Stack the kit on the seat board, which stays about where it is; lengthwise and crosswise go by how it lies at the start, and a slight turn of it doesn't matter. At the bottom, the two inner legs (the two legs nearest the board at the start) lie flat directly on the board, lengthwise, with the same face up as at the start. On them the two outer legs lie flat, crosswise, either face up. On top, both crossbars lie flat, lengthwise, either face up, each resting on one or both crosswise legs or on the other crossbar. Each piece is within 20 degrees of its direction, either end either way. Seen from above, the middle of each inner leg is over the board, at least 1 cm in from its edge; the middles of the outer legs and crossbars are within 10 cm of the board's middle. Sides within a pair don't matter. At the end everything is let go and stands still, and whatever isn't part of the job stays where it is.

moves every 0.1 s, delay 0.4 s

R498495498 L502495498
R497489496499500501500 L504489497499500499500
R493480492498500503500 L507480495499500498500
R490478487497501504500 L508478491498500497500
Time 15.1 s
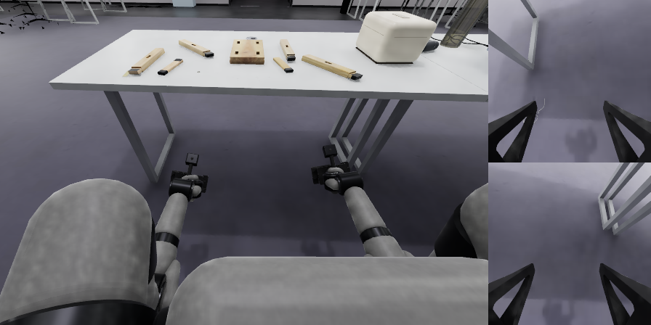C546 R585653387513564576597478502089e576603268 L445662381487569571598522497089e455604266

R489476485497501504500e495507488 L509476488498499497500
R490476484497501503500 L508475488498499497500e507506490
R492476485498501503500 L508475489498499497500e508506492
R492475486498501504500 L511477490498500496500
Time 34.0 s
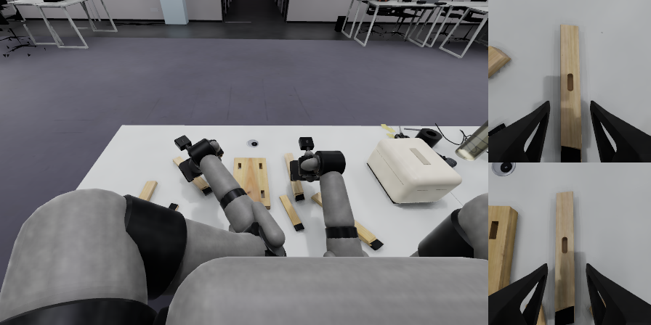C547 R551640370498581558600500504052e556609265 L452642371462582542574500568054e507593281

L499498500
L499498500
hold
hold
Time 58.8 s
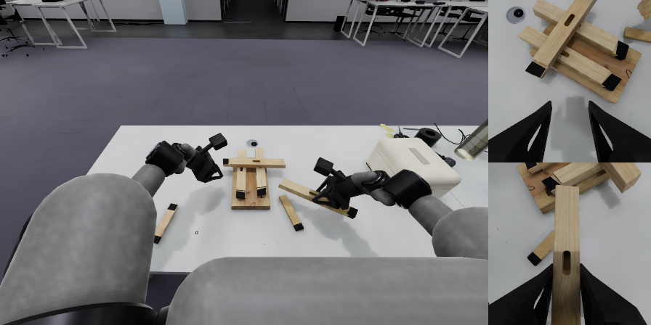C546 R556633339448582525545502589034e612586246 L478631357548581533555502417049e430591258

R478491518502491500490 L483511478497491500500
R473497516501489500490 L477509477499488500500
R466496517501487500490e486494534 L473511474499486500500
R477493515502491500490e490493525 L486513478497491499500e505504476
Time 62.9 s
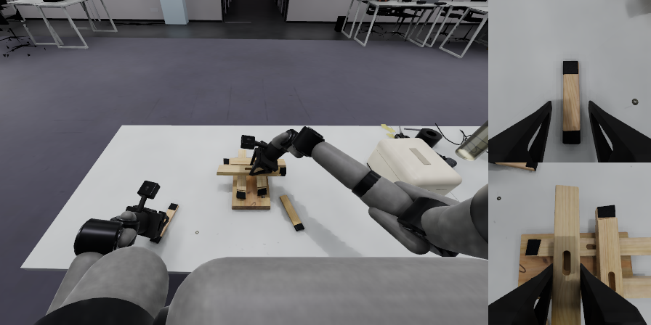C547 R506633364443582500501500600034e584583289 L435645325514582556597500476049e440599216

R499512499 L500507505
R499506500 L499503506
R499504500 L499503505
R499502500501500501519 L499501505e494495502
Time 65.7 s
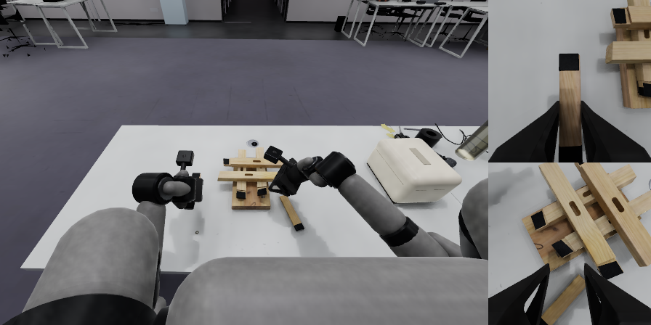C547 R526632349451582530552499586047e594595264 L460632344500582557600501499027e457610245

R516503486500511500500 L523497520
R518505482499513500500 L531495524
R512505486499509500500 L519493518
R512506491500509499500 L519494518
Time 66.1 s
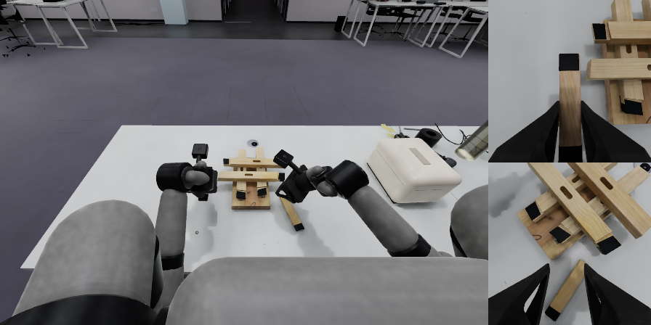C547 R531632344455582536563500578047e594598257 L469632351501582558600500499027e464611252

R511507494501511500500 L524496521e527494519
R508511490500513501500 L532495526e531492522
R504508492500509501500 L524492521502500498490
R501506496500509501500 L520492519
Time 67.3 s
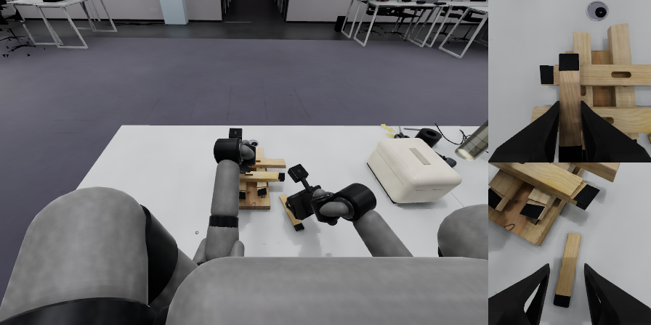C547 R540641337473582551589500546047e588605243 L494632371499582557600502500027e487606269

R500507497499507500500 L507494508e514494504
R501506499500508500500 L507494509e516493504
R501506497500507500500e477507489 L510494507
R501505497499505500500e478506490 L506498503
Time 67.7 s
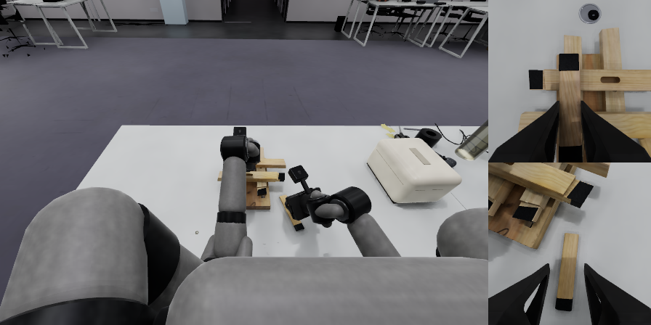C547 R540642338477581553592500539047e583607242 L497633372500583556600500499027e490605271

R497503496499504501500 L502498502
R498500498 L501497502
R499500498 L501497502
R501500498 L501497502
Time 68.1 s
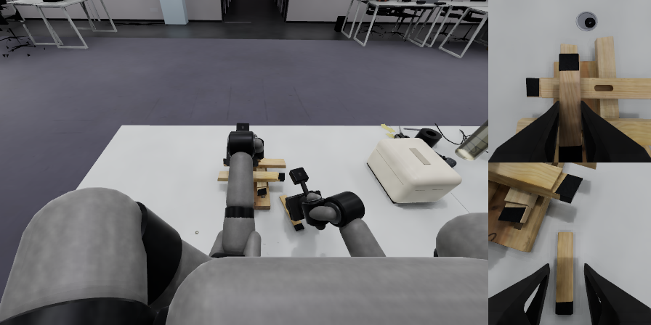C547 R541644338484582555595499530047e577610239 L499631375499582557600501500027e494603272

R502499499 L501497502
R502499499 L501498501
hold
hold
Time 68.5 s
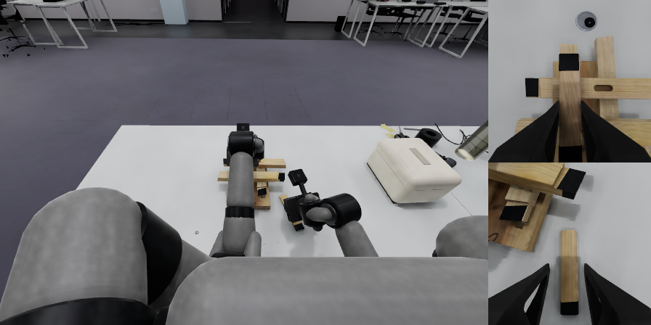C547 R540645338483582555596500529047e573611238 L499631375500582557600501500027e494603273

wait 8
R500503500 L500502500
R500507500500499500500 L500506500
R501511498499498500500 L500509500
R502516497498498500500 L500510499
R501515497 L499507499
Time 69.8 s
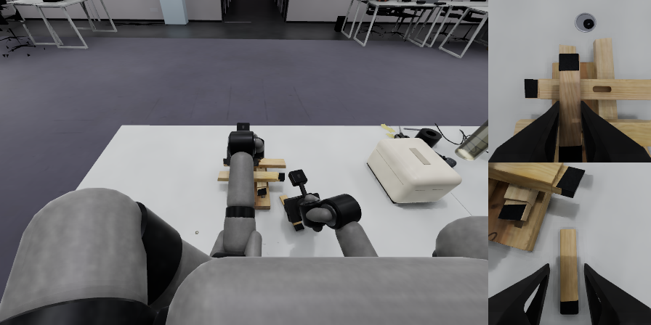C547 R540645337484582555596500528047e573611237 L499631376500582558600500500027e494603272

R502513498 L499505499
R501510498e495500495 L498502499499500501518e507498498
R502509499e494500495 L498501499499500501518e507498498
R500507498 L501498499499500499514
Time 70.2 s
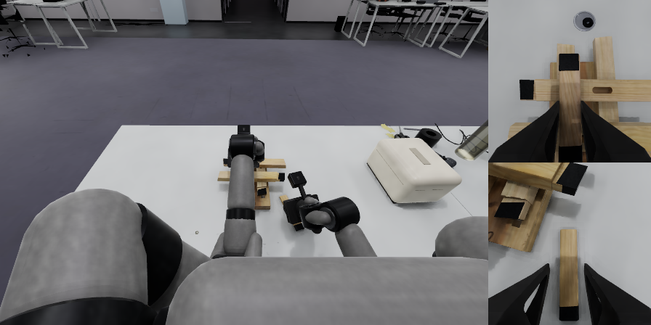C547 R540648338483581556596500529047e574610237 L500634376501581558600500499027e495603272

R500505499 L502495499
R500503499499499500467 L500486498
R500503499499499500467 L498478497500501500500
R501502499499500500481 L484481495502503500540
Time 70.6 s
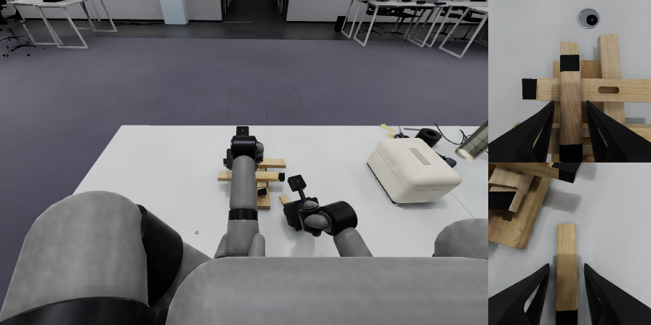C547 R541652337483581555595500530047e573611235 L499635376499582558600501500043e496603271

R500502500500500500487 L471488493502504500540
R501502499499500500487 L473499492500502501532
R501497498499500500487 L473499492500502502513
R500491499 L472496491501504500505
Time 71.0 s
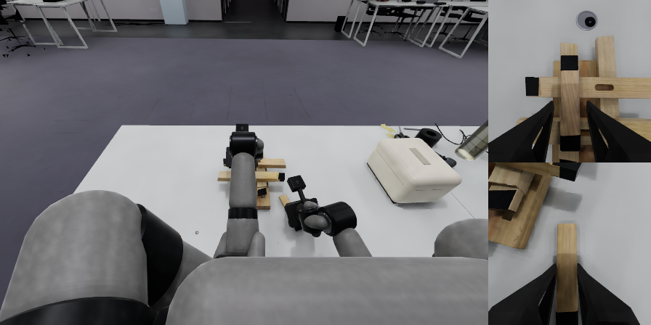C547 R540652337482581555595500530028e573611235 L498628375502580559600499498057e494604271

R500487499 L461495489502504501500
R500488501 L472498491501503501500
R500477502 L475498491501503501500
R500466502 L471497490501504500500
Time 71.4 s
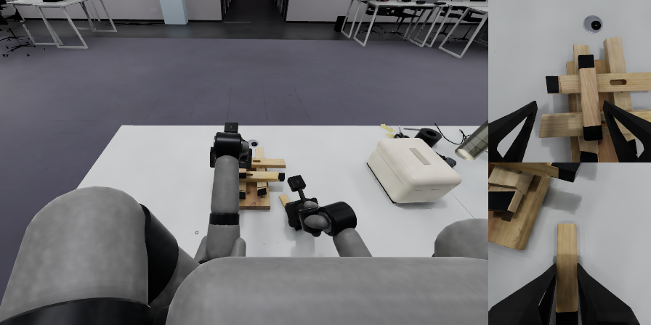C547 R541652337483582555595500530028e573611235 L489628373504580560600499495088e485606269

R498459505 L462496490501503501500
R499459506 L473498492501503501500
R502459504 L484499494
R497468509 L493498495
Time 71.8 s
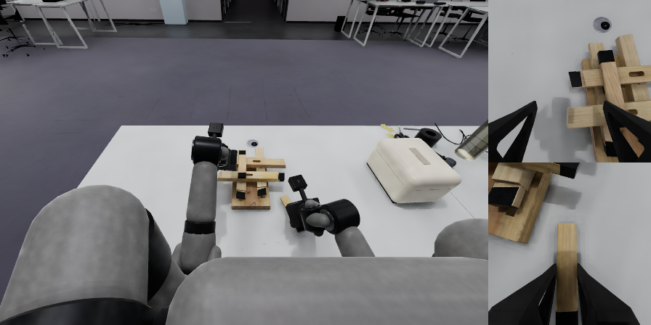C546 R542647334483583553595501530028e575610235 L476626369507577563599499490089e474608264

R492477517 L497496497
R485489526 L500498499
R480494530e475501529
R480493533e472501530
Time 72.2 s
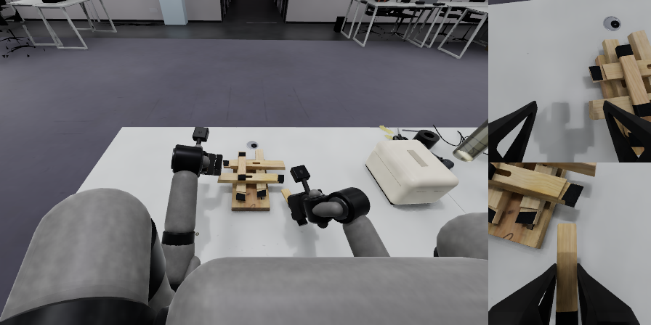C546 R541637335481582554595501532028e577610241 L466628365507576565599500489089e468609258

R475491533502502502490
R476492533501505501490
R477492534501507500490
R483490526502505500490
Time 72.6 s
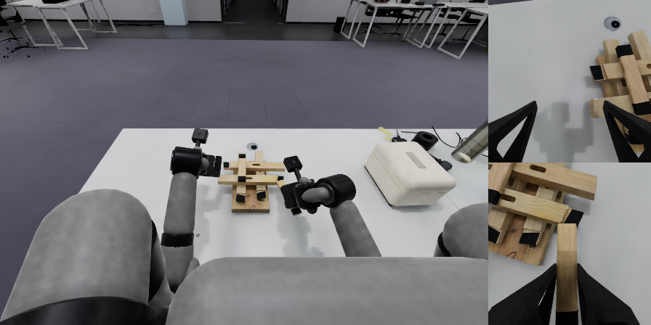C546 R537635348485583554596499528027e570608251 L468627370509576564599500486089e466606263

R483490526502507501490e461494515
R483494528502510500490e453492515
R475493527501509503490
R479493521501507502490
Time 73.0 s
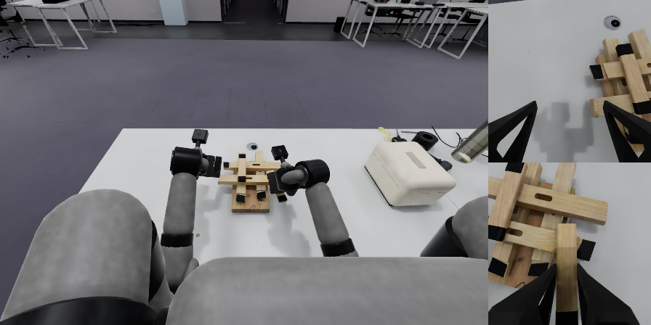C546 R527635360487583555598501522027e555607262 L468627370509576564599500486089e465606263

R491493514501505500490
R494494512501504500490
R496493514502505500490e476490506
R495493514502504500490e474489505
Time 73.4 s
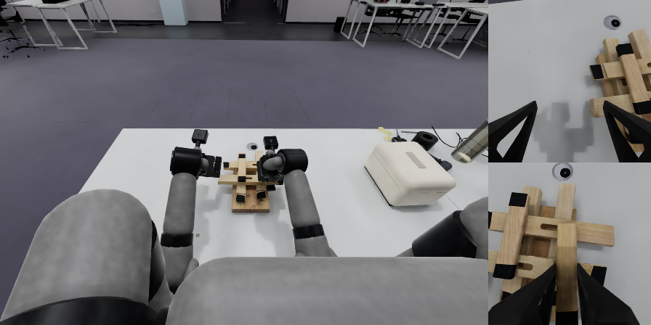C546 R522634369493582556599501511027e542604268 L468627370509576564599500486089e465606263

R490493511501503502490
R492498507
R496498506500503500490
R498496508501504500490e483491502
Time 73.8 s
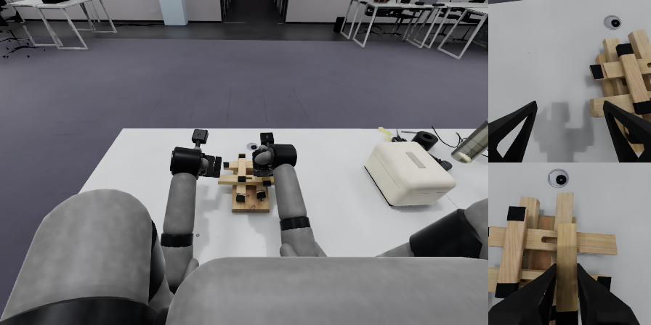C546 R520634374499582557600499504027e535601271 L468627370509576564599500486089e465606263

R497494509501503500490e481489503
R494496505
R497496503
R500497501
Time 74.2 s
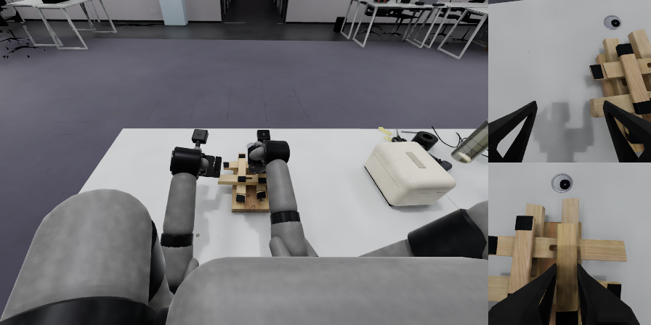C546 R518634377501582557600499500027e529598273 L468627370509576564599500486089e465606263

R501498501
R501498501
R501498501
R501498500
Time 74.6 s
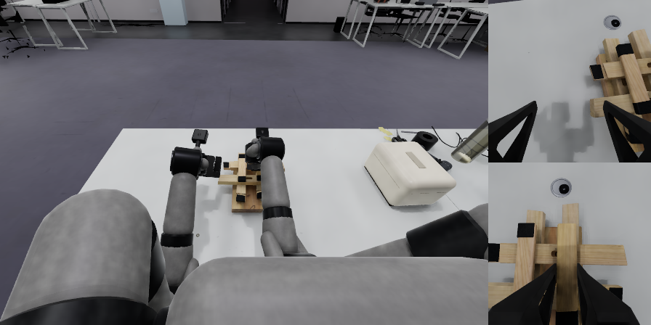C546 R516633378500582557600500500028e526597274 L468627370509576564599500486089e465606263

R501498500
R500498500
R500498501
R501498501
R500498500
R501498500
R500498500
R500502500
R500506500
R500508500500501500490
R499510498
R499507498
R500504499e494497498
R500502500500500500518e494497498
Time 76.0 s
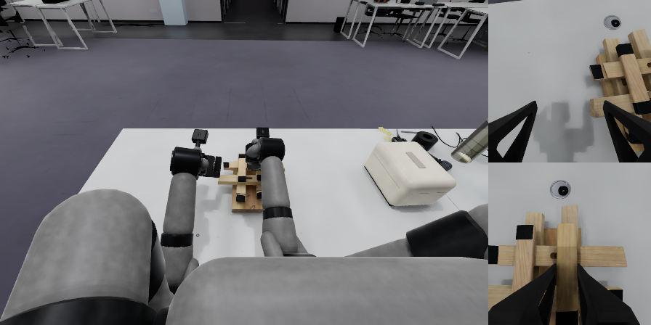C546 R516634379500581558600500499028e525597273 L468627370509576564599500486089e465606263

R497501499500500501518
R497500499500499501515
R497500499
R498499500
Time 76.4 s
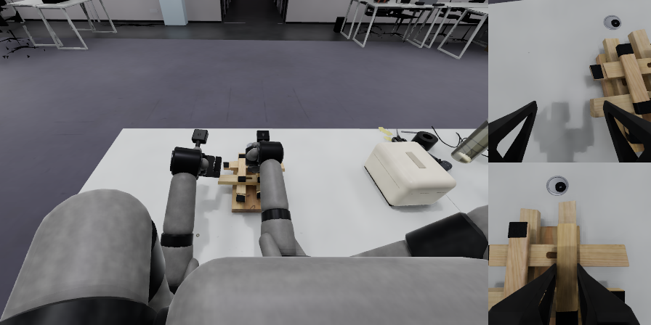C546 R517636379502581558600499498029e525597273 L468627370509576564599500486089e465606263

hold
hold
R499497500
R499494500
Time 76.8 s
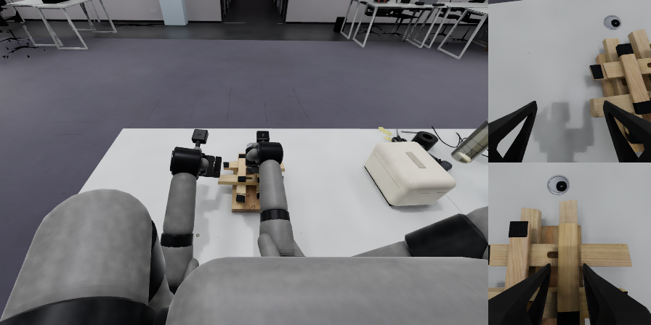C546 R517637379501581558600500498044e524596272 L468627370509576564599500486089e465606263

R502485500
R503476499
R517477496503497500540
R529484493504495499540
R526495492502496498533
R511500496500499499514e510504496 Le499499500
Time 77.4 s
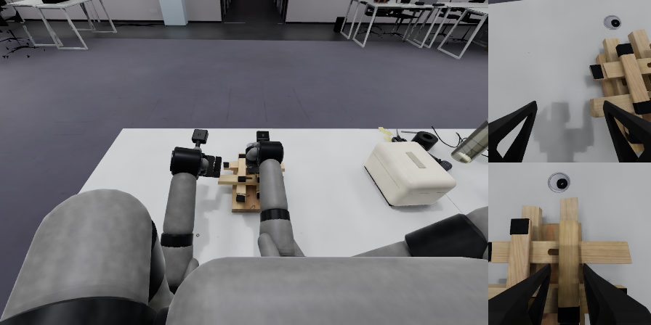C546 R517635377500582557600501499044e525597272 L468627370509576564599500486089e465606263

R501497500501500500505e504500500 Le499499500
R500496502e504500501 L499498500e500499500
R502496502e506500502 L499498500e500499500
R503496502e507500503 L499498500e500499500
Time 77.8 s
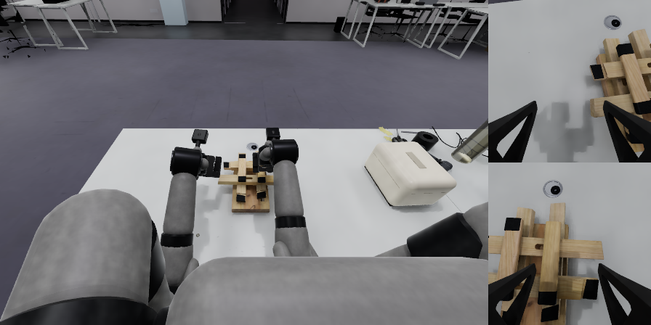C546 R525631375499580559600499503087e531601270 L468627370509576564599500486089e465606263

R503496502e507500503 Le500499500
R515495496502498500500 L500498500
R526494492503496500500 L500498500
R529497490502495500500
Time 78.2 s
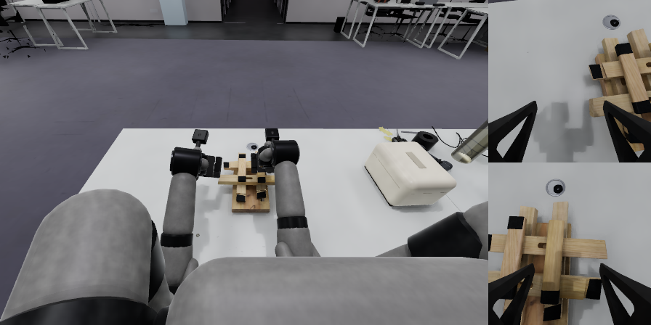C546 R524631375497580559600500504089e533601270 L468627370510576564599500486089e465606263

R521499491501496500500
R514496494501497500500
R511496495501497500500
R509497496
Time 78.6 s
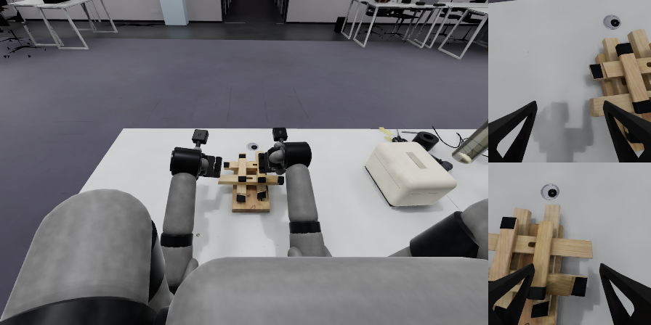C546 R532631374496578562600500506089e539606269 L468629372510576564599500485089e464608265

R509498496500498500500
R506497497
R506497497501498501500
R506497497
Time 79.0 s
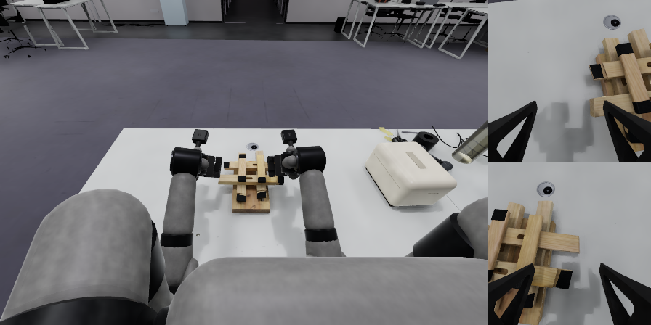C546 R537630372495577563600499509089e546608266 L468629372510576564599500485089e464608265

R506498497501498501500
R504498498
R502499499
R498499499
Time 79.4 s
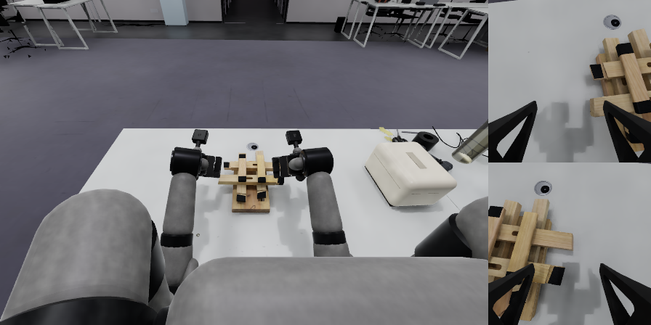C546 R541629371494577564599499511089e550608265 L468629372510576564599500485089e464608265

R498498499
R498498499
R498499499
hold
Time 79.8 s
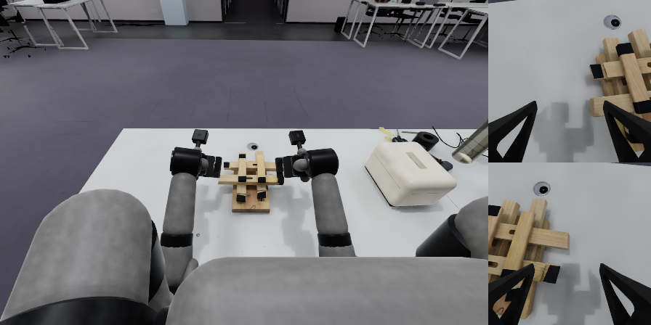C546 R542629371493576564599499512089e552609264 L468629372510576564599500485089e464608265

hold
hold
hold
hold
hold
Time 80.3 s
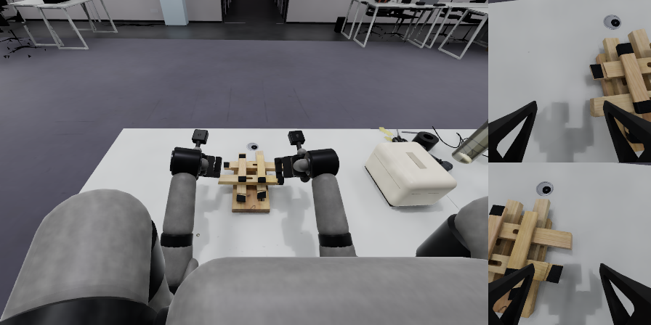C546 R541629371491576564599500513089e552609264 L468629372510576564599500485089e464608265

hold
hold
hold
hold
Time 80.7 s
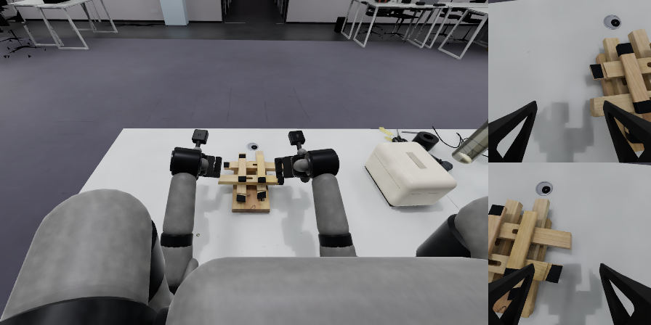C546 R541629371491576564599500513089e552609264 L468629372510576564599500485089e464608265

hold
hold
hold
hold
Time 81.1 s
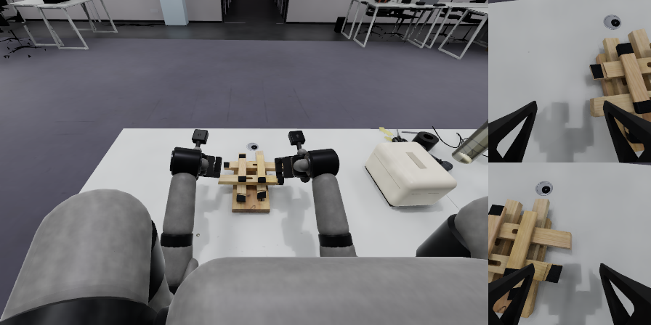C546 R541629371491576564599500513089e552609264 L468629372510576564599500485089e464608265

hold
hold
hold
hold
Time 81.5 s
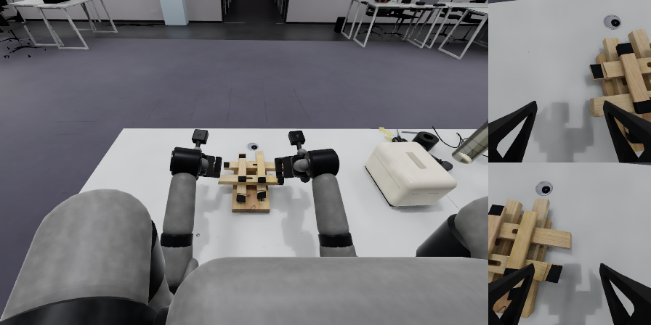C546 R541629371491576564599500513089e552609264 L468629372510576564599500485089e464608265

done
